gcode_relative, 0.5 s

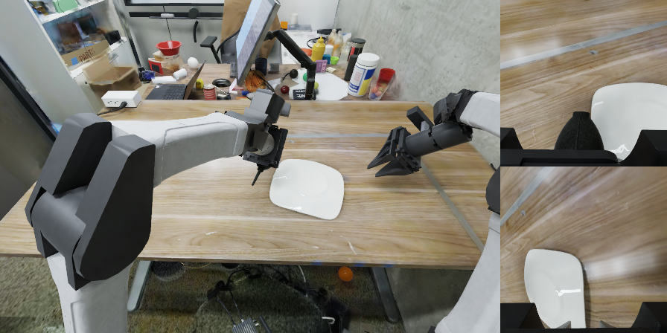R 426 -306 91, 34 50 -80, -30 -75 -59, 32. L 452 -6 95, 66 -24 -72, -34 -94 0, 43. Camera 13 24 542, 69 2 -73, 2 -100 -1

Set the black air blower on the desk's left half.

T1 G91 G1 X-0.1 Y11.8 Z-10.9 A9.3 B-2.1 C2.9 S31.7
T2 G91 G1 X5.3 Y57.7 Z0.1 A0.1 B-0.3 C4.6 S38.8
